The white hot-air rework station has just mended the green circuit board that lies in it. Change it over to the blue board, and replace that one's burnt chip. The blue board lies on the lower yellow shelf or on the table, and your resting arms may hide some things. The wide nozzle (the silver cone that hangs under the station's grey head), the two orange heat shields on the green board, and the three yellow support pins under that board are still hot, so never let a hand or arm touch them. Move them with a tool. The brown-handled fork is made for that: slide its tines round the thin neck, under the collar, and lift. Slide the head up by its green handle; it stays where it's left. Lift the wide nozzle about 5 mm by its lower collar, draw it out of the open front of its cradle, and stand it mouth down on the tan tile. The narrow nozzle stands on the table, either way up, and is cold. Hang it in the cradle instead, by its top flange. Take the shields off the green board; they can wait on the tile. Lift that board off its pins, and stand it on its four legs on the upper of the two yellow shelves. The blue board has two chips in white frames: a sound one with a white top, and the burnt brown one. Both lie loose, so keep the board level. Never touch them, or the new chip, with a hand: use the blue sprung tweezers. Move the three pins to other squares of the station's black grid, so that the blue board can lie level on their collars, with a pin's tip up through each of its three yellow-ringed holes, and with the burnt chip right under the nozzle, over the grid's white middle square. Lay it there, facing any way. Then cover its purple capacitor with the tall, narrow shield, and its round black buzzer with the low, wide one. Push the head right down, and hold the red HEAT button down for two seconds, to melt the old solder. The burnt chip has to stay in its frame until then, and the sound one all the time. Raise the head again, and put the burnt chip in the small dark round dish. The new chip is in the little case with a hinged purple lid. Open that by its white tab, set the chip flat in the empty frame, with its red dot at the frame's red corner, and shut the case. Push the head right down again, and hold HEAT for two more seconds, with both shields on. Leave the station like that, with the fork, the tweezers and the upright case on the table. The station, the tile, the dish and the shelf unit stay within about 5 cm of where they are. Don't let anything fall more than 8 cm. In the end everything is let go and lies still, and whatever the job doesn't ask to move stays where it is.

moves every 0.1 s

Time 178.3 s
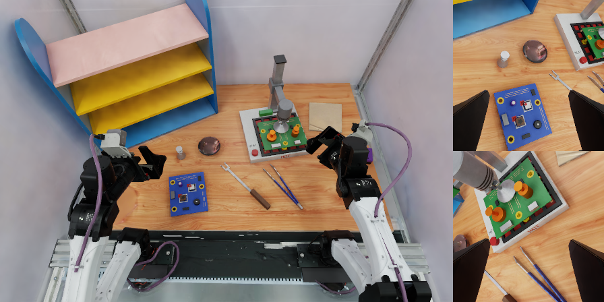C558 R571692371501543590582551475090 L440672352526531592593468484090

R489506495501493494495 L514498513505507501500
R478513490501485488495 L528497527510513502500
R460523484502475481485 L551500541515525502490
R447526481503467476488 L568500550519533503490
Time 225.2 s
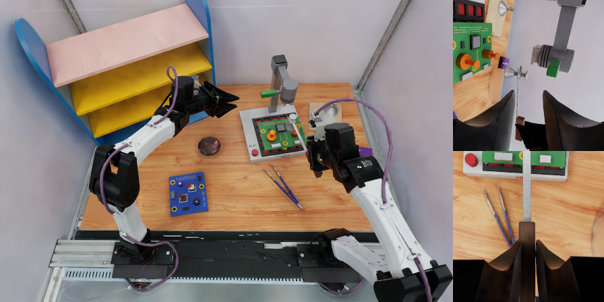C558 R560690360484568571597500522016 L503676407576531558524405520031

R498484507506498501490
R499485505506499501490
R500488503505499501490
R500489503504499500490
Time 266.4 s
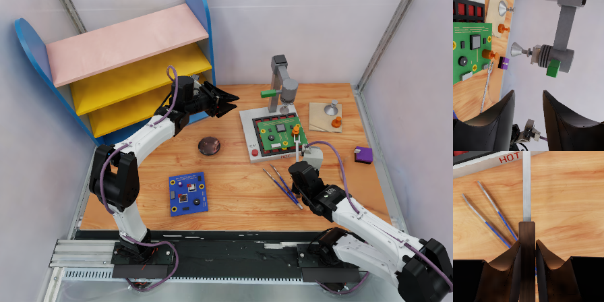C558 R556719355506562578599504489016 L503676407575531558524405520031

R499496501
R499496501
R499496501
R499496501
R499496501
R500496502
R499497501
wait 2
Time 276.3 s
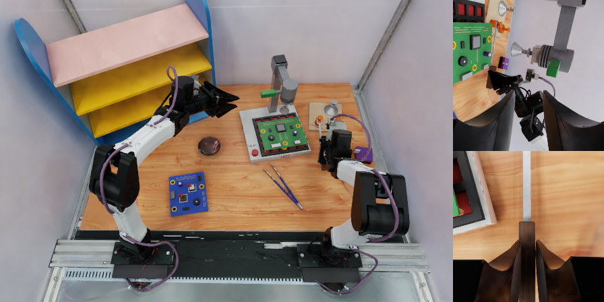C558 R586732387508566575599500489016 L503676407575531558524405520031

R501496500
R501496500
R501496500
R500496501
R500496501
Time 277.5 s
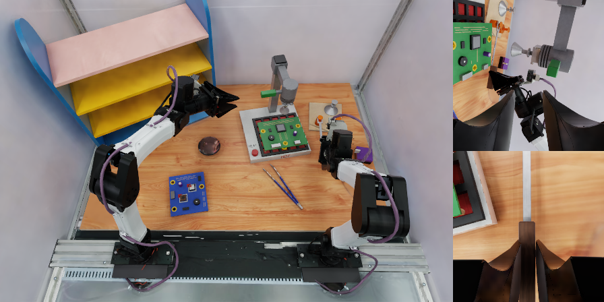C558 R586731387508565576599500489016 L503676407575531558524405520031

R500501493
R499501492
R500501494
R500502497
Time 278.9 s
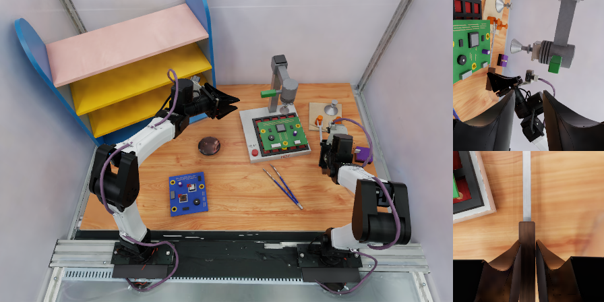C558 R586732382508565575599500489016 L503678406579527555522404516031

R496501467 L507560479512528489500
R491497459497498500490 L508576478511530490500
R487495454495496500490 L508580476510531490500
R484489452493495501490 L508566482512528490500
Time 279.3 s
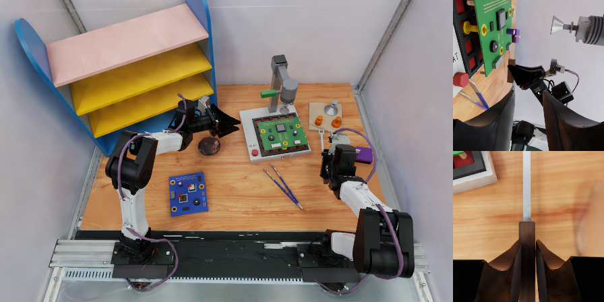C558 R585729371508564576599500490016 L505704401592519534517402510031

R484487448492495501490 L507553488513525490500
R482480450493494501490 L514540490510520492500
R481475453494493501490 L522529493507516493500
R479479450494489501490 L530516498506509495500
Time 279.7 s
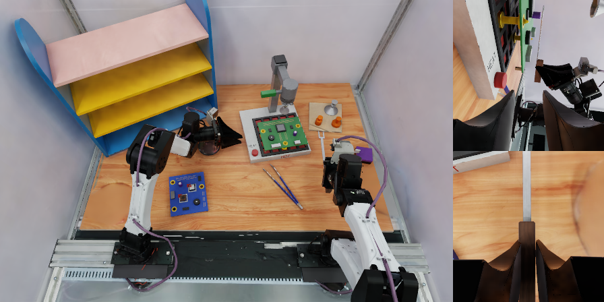C558 R581720358505563578600500494016 L508721400597513520512401504031

R477480450494485500490 L535510502504505497500
R478492452494482500490 L533507499501504498500
R479505454494480500490 L527506500
R486510467495484500490 L514506501
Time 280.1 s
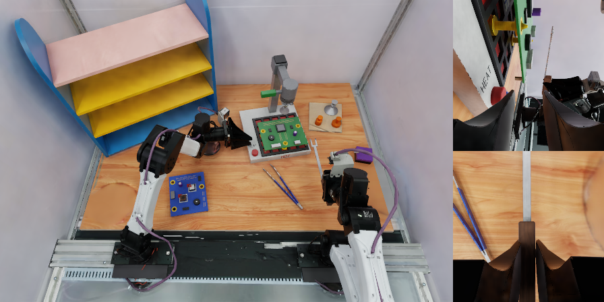C558 R576715346494561579600499508016 L517723399598510514510400501031

R491512478495490500490 L507506502
R495512488495494501490 L503505503
R495509494496496501490 L503505503
R496505497497497501490 L503505502
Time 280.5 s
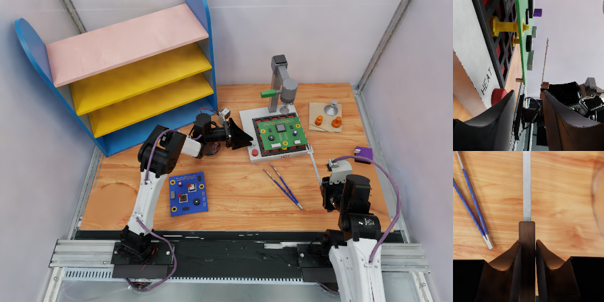C558 R575717342491563577599499513016 L518723399598510515510400501031

R497503499498498501490 L503505502
R497503499498498501490 L503504502
R497502499 L502502501
R498502499
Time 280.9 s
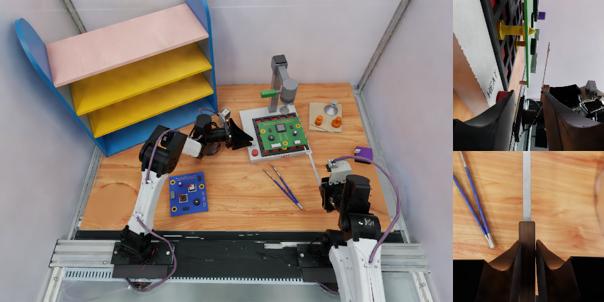C558 R574717341489563577599499515016 L518724400598510516510401502031

R499502500
hold
hold
hold
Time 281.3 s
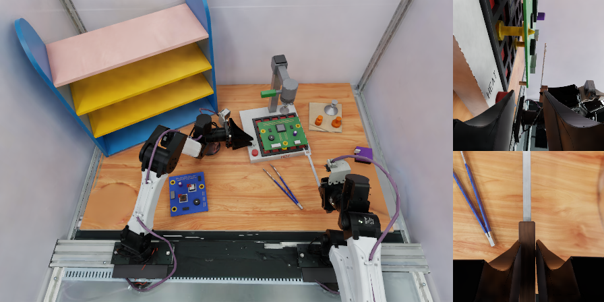C558 R574718341489565576599500515016 L518724400598510516510401502031

hold
R501498501
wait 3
L505501501499500500500
L509502502
L511503502
L512506500
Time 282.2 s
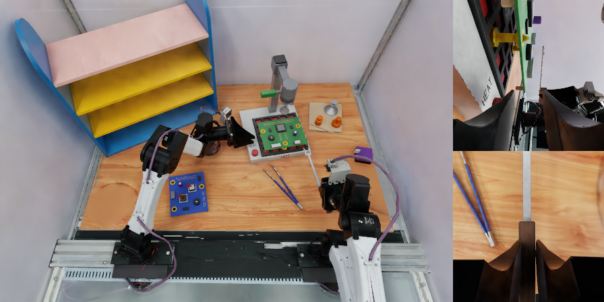C558 R574718341489564576599500515016 L520723401598509516509400501031

L508507498497500501500
L505507498497500502500
L502506499
L501505499
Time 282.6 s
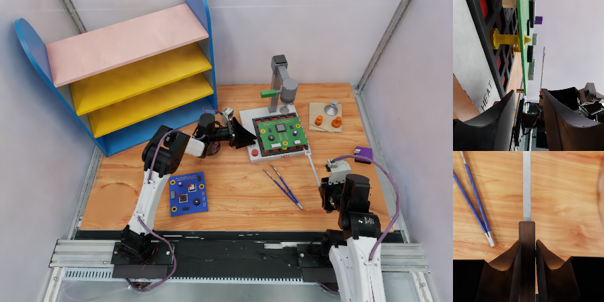C558 R574718341489564576599500515016 L521724401598509516509400501031

L501505499
L501505499
L501504499
L501503499
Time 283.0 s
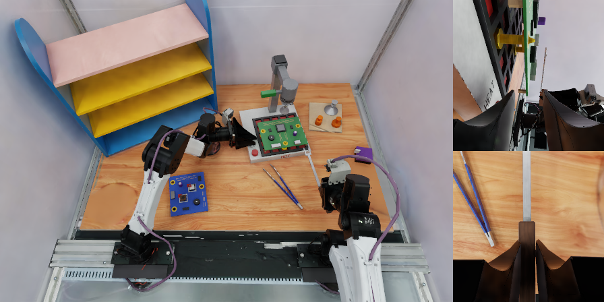C558 R574718341489564576599500515016 L522725401598510516510401503031

L501502499
hold
hold
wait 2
L505500502501500500493
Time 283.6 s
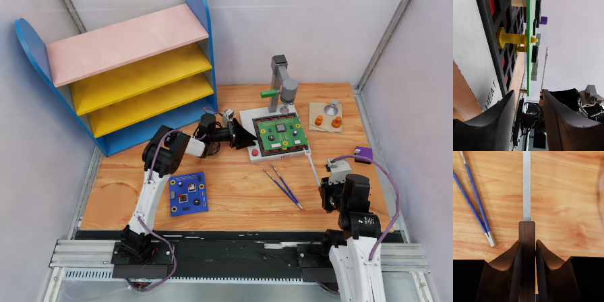C558 R574718341489564576599500515016 L522725400598511516511401504031

L510501503500499500493
L515501504500499500495
L518503502
L518504502
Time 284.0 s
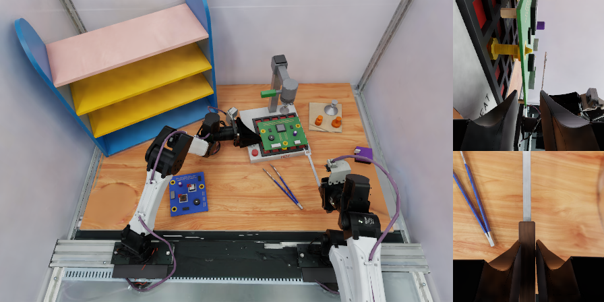C558 R574718341489564576599500515016 L526724401598510516510401502024

L517504503
L514503503499500500500
L512502503
L507503501498500500476
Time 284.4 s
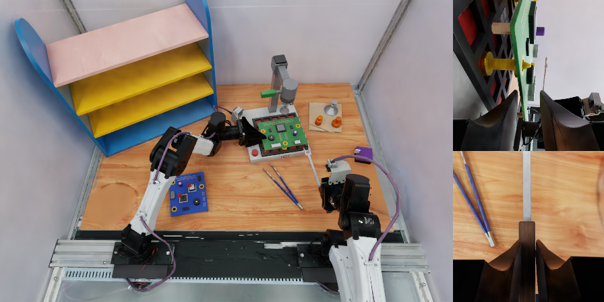C558 R574718341489564576599500515016 L531725402598510515510401501020

L503503500498499500476
L500503500498499500485
L499503500
L499504500
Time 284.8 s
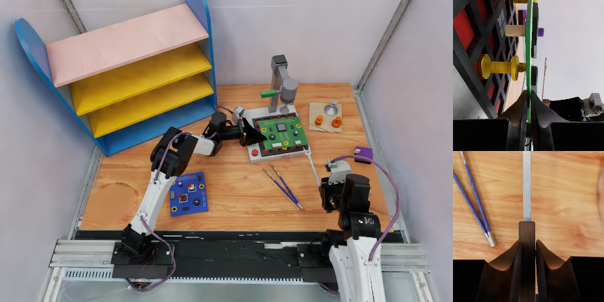C558 R574718341489564576599500515016 L532724402598509515510400500003

L499504500497499500500
L499496501499499499498
L500487501500499499498
L500482501501499498498
L500478502503499498498
L500474502503499497498
L500470502504499497498
L500465502505499496498
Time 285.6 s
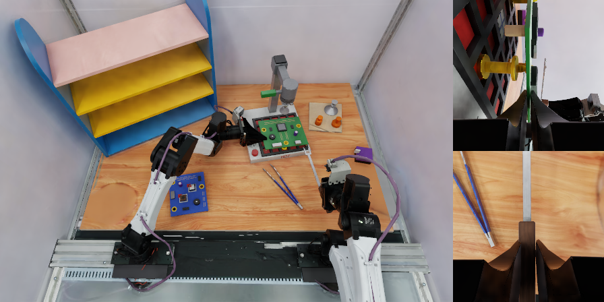C558 R574718341489564576599500515016 L532724402598509515509400501003

L500461502506500496498
L500455502507500495498
L500449501508500495498
L500446501509500494498
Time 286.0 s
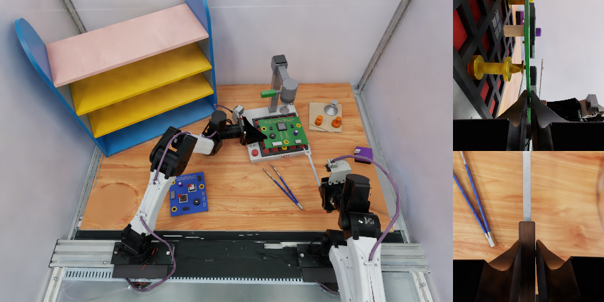C558 R574718341489564576599500515016 L532722402598509516509400501003

L500443500510500494498
L500456500508500494498
L499473499506501496498
L499479499505501497498
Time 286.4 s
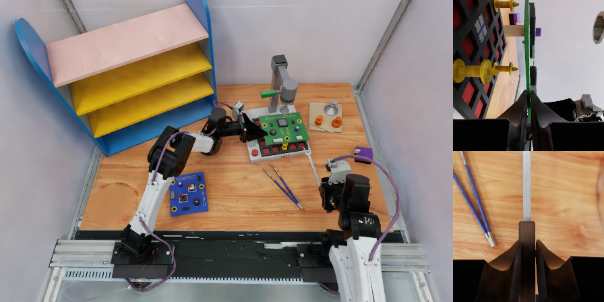C558 R574718341489564576599500515016 L532718403598508517508400499003

L499479498505501497498
L499479498505501497498
L499479499505501497498
L499479499505501497498
L499479499505501497498
L499479499505501497498
L499480498505501497498
L499481499504501497498
L500484499504501497498
L500491499503500498498
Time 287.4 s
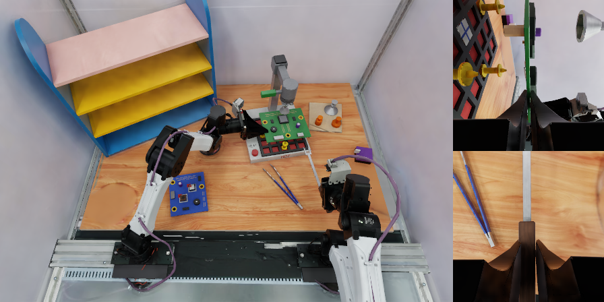C558 R574717341489564576599500515016 L532713403598505517506400495003

hold
L499504499
L499504499
L500504499
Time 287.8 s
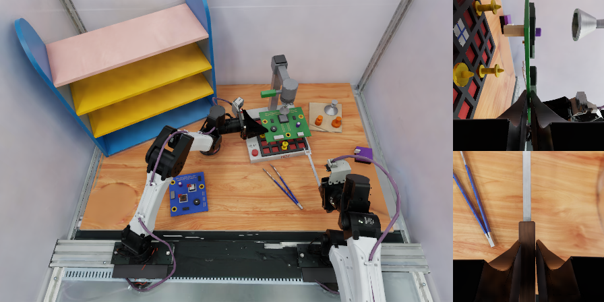C558 R574717341489564576599500515016 L532712403598504517505400494003

L500503499
L500502500
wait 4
L483496496501502499498
L465490491503503498498
L449491487504503499498
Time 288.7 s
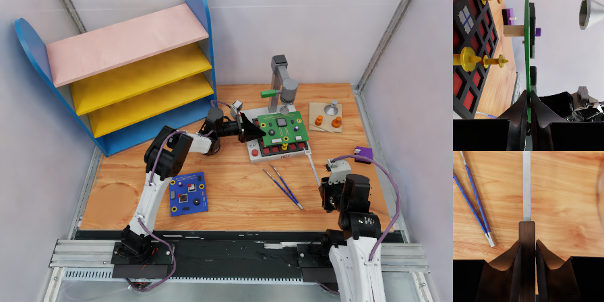C558 R574717341489564576599500515016 L528714399599505515506400496003

L437486491507502498498
L435482496508498498498
L438484495507496498498
L446482493504491499498
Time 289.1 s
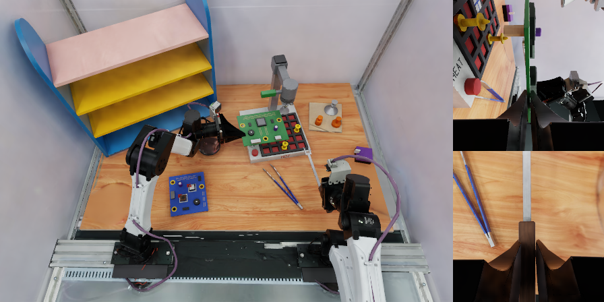C558 R574717341489564576599500515016 L509711398598504520505400495003

L453477493502486499498
L459471493499482499498
L462466494498478500498
L461463496497474500498
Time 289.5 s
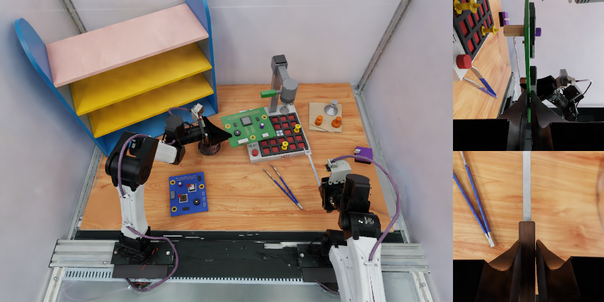C558 R574717341489564576599500515016 L497701391595503532505400495003

L459464496496471500498
L456467496494469500498
L454471496492469501498
L455475500491469501498
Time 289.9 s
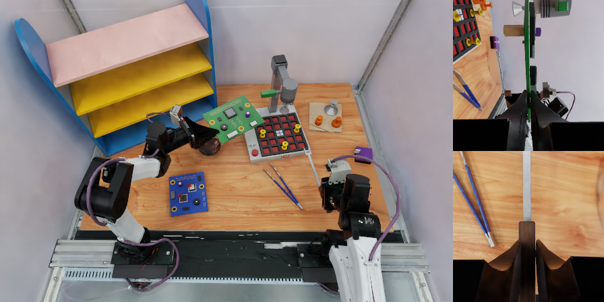C558 R574717341489564576599500515016 L485686385584501554505400494003

L455480503490468501498
L455483508490466501498
L454487511489465501498
L459480515491466499498
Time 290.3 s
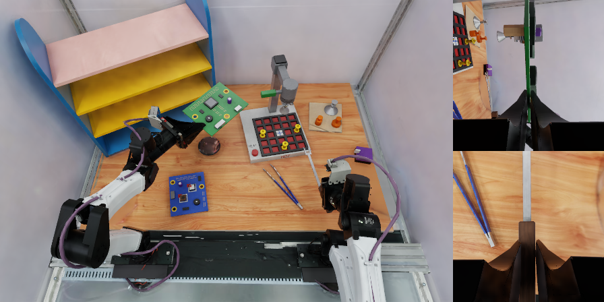C558 R574717341489564576599500515016 L475672382567498574504400494003

L464473516494469498498
L465475520494468498498
L464474522495468498498
L461472525497466498498
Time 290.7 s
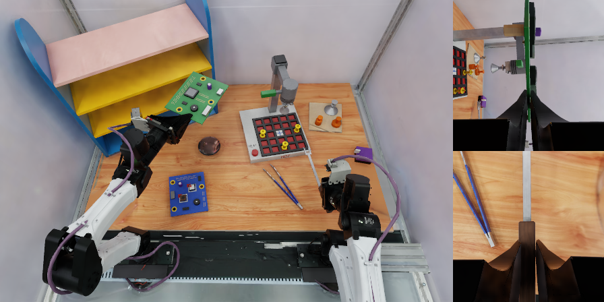C558 R574717341489564576599500515016 L466662384544498590503400496003

L456471527498463497498
L454480537498462497498
L454488545498462496498
L448496551498461496498
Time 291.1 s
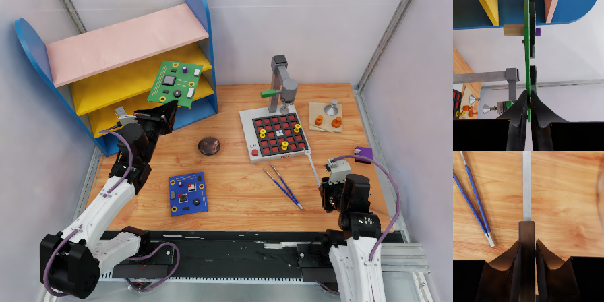C558 R574717341489564576599500515016 L455656391514497599502400497003

L444502554499460496498
L444499552501460496498
L445492549503461496498
L448487547505465496498
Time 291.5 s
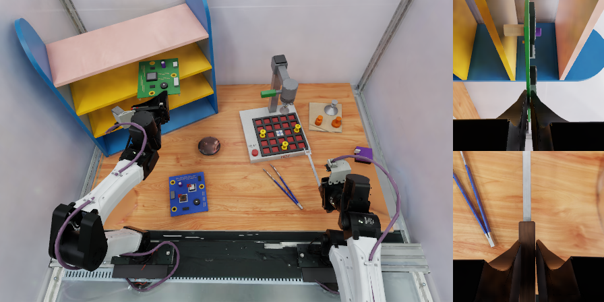C558 R574717341489564576599500515016 L444661406482501598501400502003

L451488546505468496498
L459493543505475497498
L467499541504482498498
L473506539502488499498
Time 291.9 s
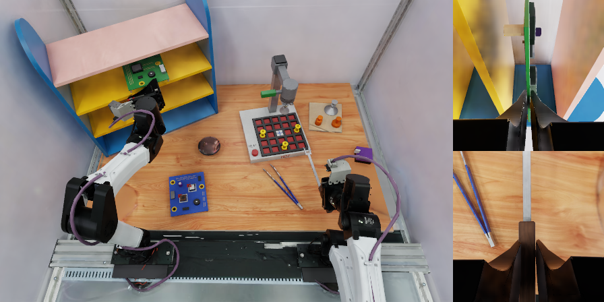C558 R574717341489564576599500515016 L435660416464500593500400499003

L476509538501492499498
L482508532500495500498
L488507526500496500498
L494503517
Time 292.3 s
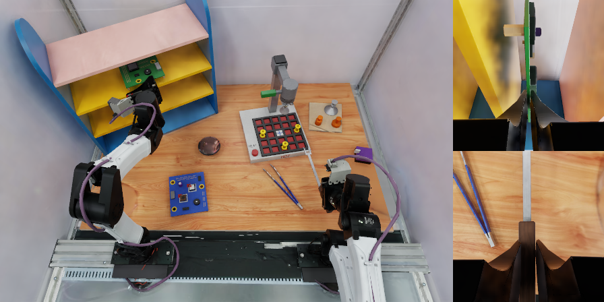C558 R574717341489564576599500515016 L430665425458501591500400501003

L496499513
L496498510
L496498510
L496498510
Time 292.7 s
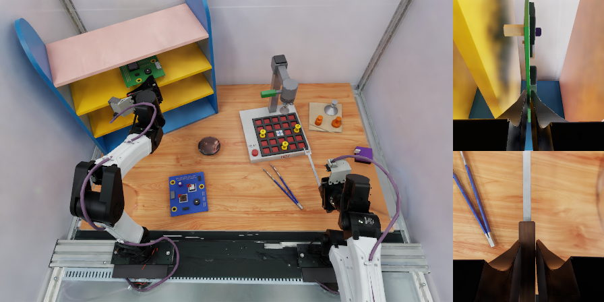C558 R574717341489564576599500515016 L430664425458501591500400501003

L496499510
L496499508
L496501505
L498501502
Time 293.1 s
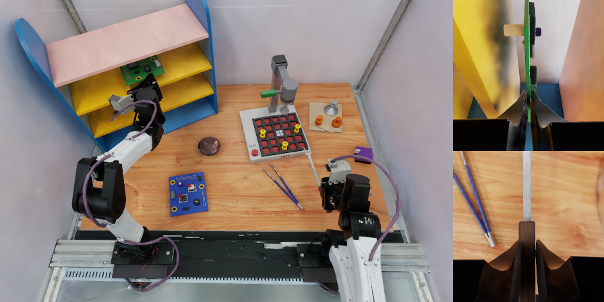C558 R574717341489564576599500515016 L429664428457500590500400500003

hold
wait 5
L498504499
L497508498
L497507498
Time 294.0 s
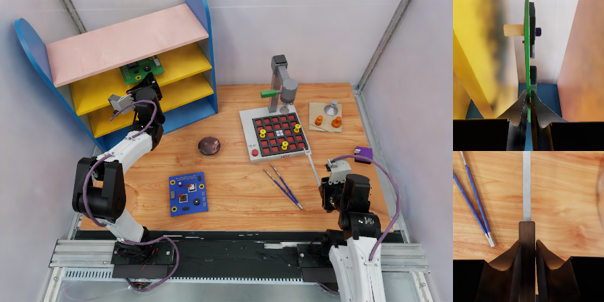C558 R574717341489564576599500515016 L429663428457499590499400499003

L498509498
L498511498
L499513498
L499513498
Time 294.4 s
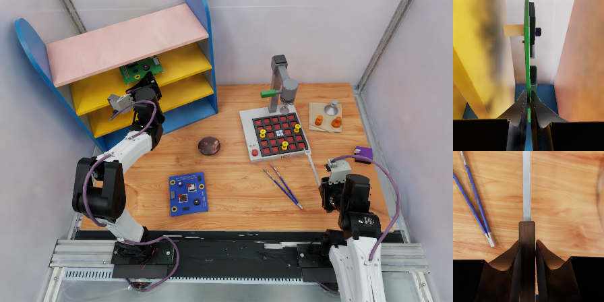C558 R574717341489564576599500515016 L429663428457498590499400497003

L499513498
L499513498
L499511499
L500506499
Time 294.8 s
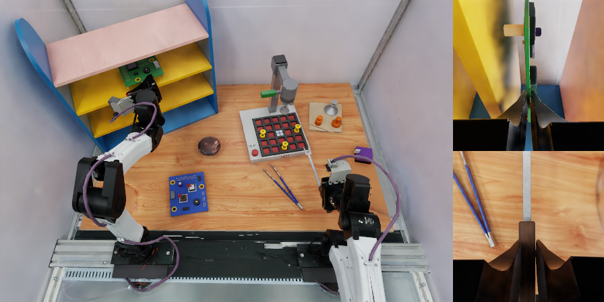C558 R574717341489564576599500515016 L428665427457500590500400499003

L500502500
hold
hold
R491490509502500500490 L500502500
R483480518504500501490 L500504500501500500498
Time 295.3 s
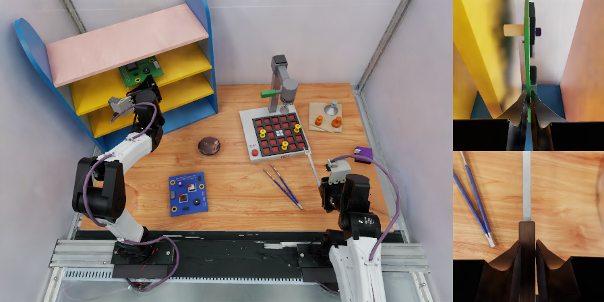C558 R573717342488564576599499517016 L428666427456500590500400500003

R465476524505494501490 L500506500
R455477527505491502490 L500507500
R459496523502492501490 L500506501
R466510520500494501490 L500504501
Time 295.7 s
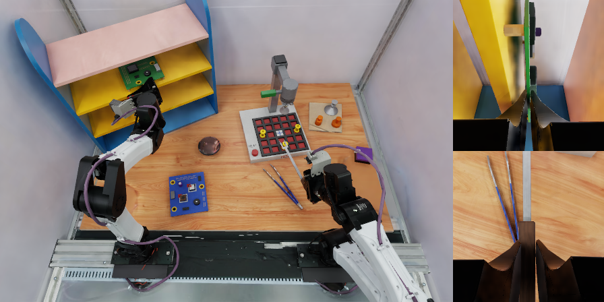C558 R558712347473563573594500534016 L428668427456500590500400499003

R479524517501498502490 L500503501
R486535514502499503490 L500503500
R490541514502500501490 L499490499501500500498
R491538516501499500490 L499477498504500499498
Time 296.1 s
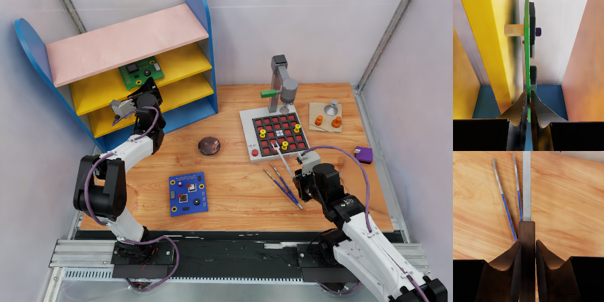C558 R554720351471562573593501536016 L428668427456498590499400498003

R488524524 L499482497499500498514
R487514528501500500490 L499487497494500496506
R491510520501500499490 L499485497491500495508
R495507512500500499490 L500485496490500495500
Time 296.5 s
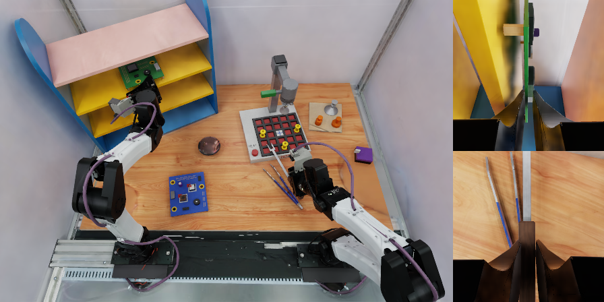C558 R552729356472567569593501537016 L428666427456503590496400502010

R496498508 L501499498489500496507
R496496506503500501490 L501512501489501498500
R497497504 L501513500491501499500
R498498503 L501508500493501500500
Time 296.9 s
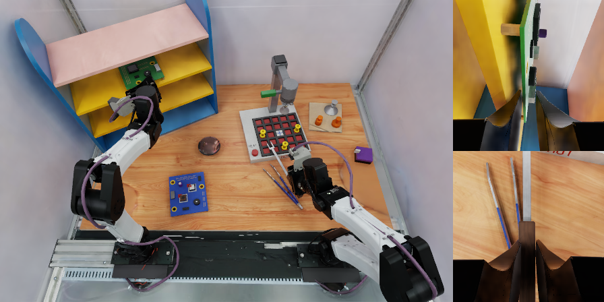C558 R551728358472566570593501537016 L428668427457510589493401508015

R498499502 L501503500495500500500
R499499502 L501502501496500500500
R499499501 L501500501497500500500
L502500501497501501500
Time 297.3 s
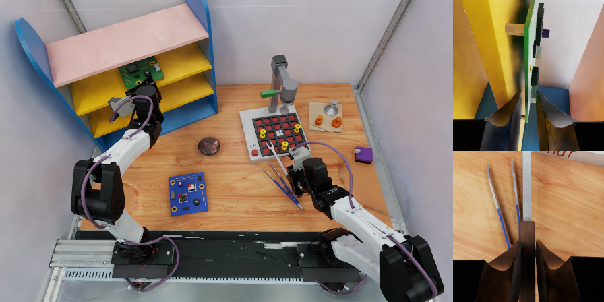C558 R551728358472565570593501537016 L428668427457512589493401509015

L502500501497501501500
L501502500
L501503500
L500502499
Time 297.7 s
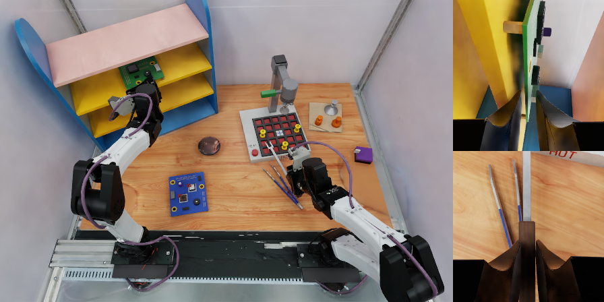C558 R551728358471565570593501537016 L428669427457514589493401512015

hold
hold
hold
R498500506 L502500497
R496500511501500500490 L505500494
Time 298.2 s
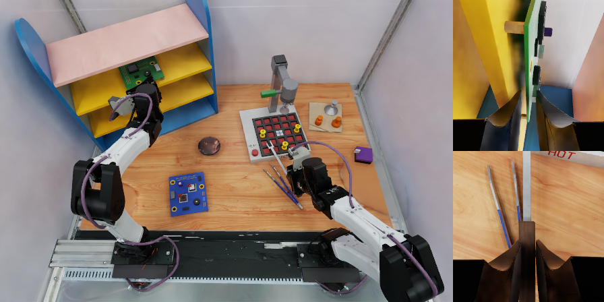C558 R551728359472565570593501537016 L428669427457514589493401512015

R496502511 L504500494
R497503509500500500490 L504500494
R498502505 L502501495
R499501503 L503501495
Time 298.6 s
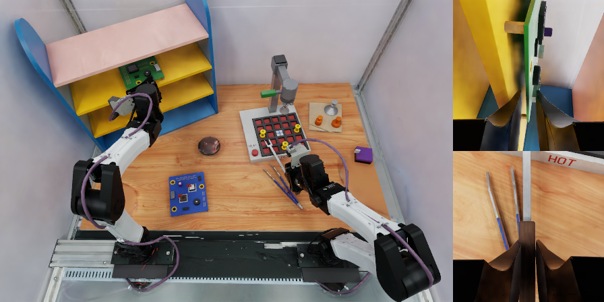C558 R550729361472566570593500537016 L428669427457514589493401512015

L502500495
L502501495
L501501496
L501502497
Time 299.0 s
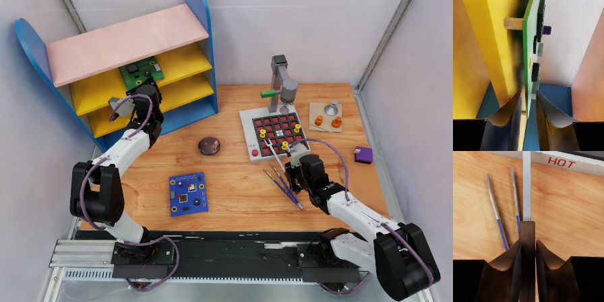C558 R550729361472565570593500537016 L429668426458514590493401512015

L500502499
hold
hold
hold
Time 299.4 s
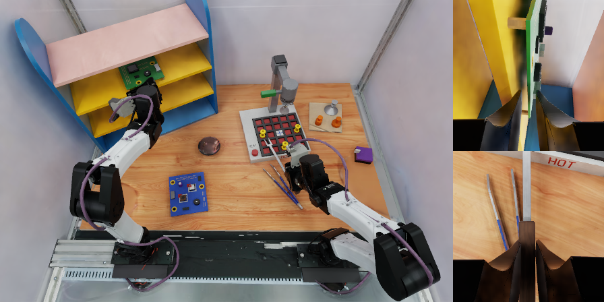C558 R550729361472565570593500537016 L429669426457514589493401512015

R498500505 L501501496
R497498510501500500490 L503501491
R495498514 L505502486499499500500
R494496516 L506503483
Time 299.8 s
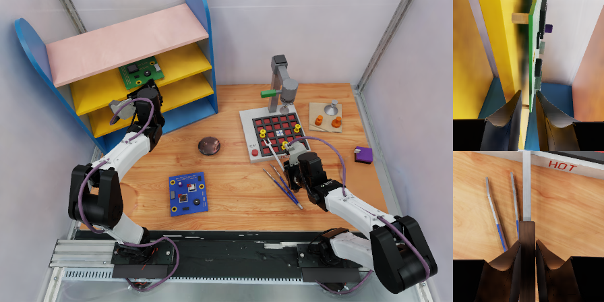C558 R549730363472566570593500537016 L430669423457513589494401512015

R494496516 L509501478
R494497516 L510501473
R494497516 L510498475
R494497516 L509497481499500499500
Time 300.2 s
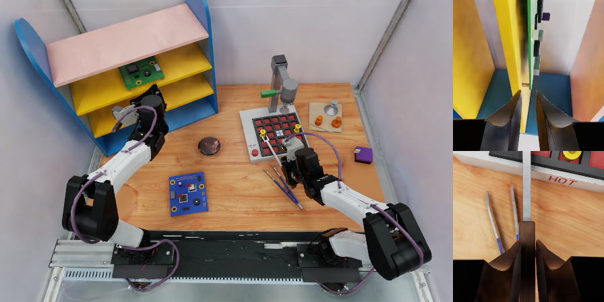C558 R547730368472566570593500537016 L434667415458512590495401511015

R494497516 L504500491
R495497515 L501507497
R496498513501500500490 L499510500
R497498510 L500509500
